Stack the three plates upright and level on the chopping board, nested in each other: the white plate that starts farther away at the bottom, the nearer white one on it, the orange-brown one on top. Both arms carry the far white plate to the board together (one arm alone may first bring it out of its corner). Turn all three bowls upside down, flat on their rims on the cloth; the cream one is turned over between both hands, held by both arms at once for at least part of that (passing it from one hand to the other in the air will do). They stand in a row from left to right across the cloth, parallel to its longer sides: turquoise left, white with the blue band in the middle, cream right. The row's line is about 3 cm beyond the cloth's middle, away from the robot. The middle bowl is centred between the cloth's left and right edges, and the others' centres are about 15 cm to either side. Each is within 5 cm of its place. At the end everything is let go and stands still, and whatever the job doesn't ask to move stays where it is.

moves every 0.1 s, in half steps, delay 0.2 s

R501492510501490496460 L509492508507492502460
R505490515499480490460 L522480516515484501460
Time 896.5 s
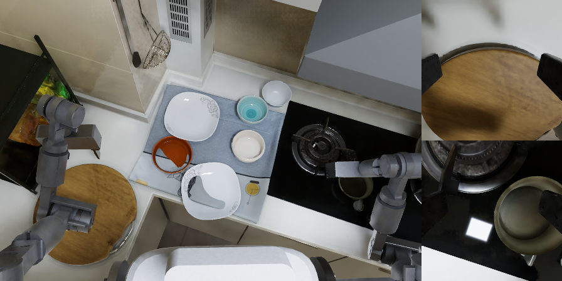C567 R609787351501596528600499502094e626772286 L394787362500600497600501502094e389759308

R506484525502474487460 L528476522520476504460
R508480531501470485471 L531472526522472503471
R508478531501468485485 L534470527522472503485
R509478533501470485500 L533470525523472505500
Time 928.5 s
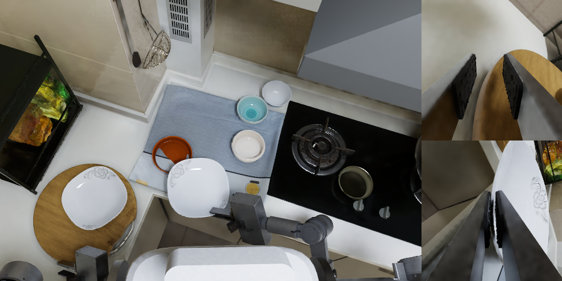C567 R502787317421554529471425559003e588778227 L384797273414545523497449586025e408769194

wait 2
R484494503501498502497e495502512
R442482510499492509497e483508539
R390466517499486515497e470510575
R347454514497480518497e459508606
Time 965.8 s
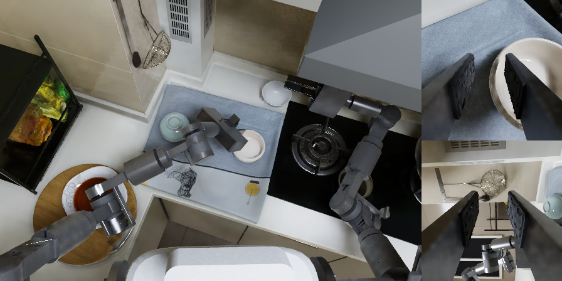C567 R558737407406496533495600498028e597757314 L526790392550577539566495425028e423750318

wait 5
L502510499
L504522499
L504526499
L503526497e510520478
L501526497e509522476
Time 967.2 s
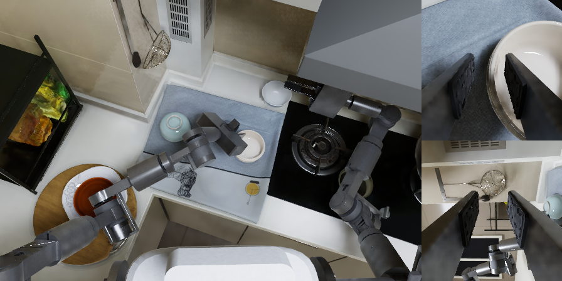C567 R558737407406496533495600498028e597757314 L527799391550577539566495425028e425753314

L500500500501500497472
L499502498500500500491
L500500500500500500494
L500500500500500500494
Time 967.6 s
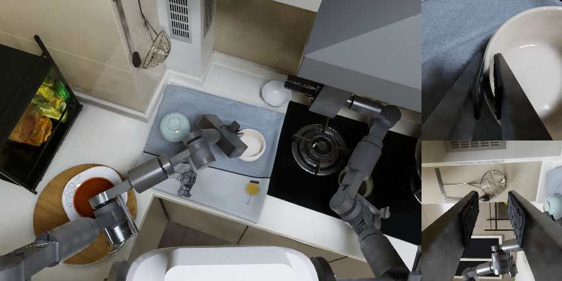C567 R558737407406496533495600498028e597757314 L528801391551577540566495425007e425754313

L500500500500500500494
L500488500
L500474500
L500460500
L500450500
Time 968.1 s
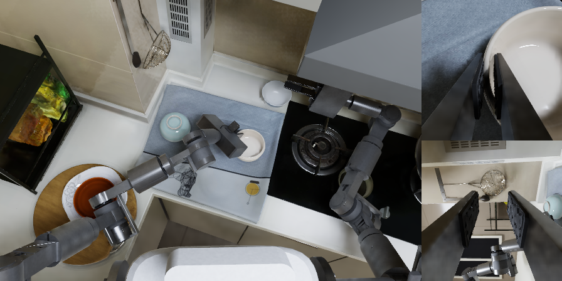C567 R558737407406496533495600498028e597757314 L527799391550577539566495425007e425754314

L471442501
L443438500
L444452501
L458464499
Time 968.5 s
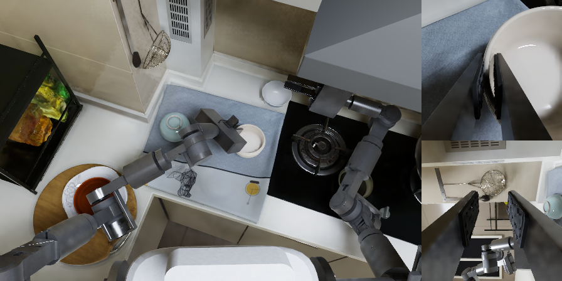C567 R558737407406496533495600498028e597757314 L521787391550577539566495425007e422752317

L477482499
L494494502
Le507502496
Le509504495
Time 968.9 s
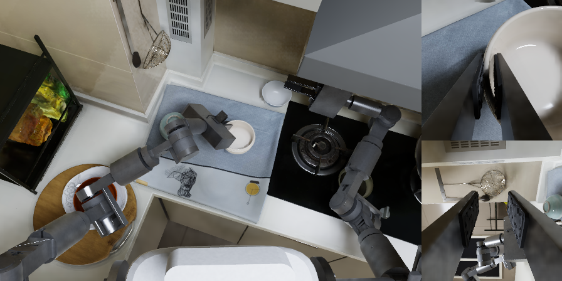C567 R558737407406496533495600498028e597757314 L516782391550577539566495425007e417752318

hold
hold
hold
hold
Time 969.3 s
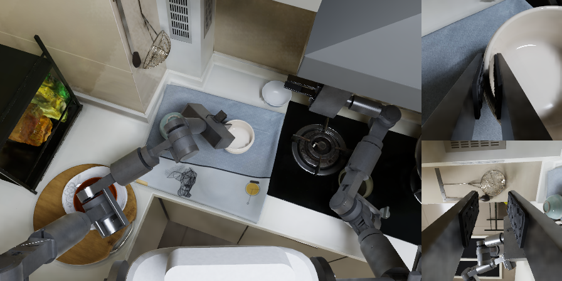C567 R558737407406496533495600498028e597757314 L515783391550577539566495425007e417752318

R500500500502500499540
R500500500502500499540
R501500502500500500539
R500498500500500500519
R500500500500500500505
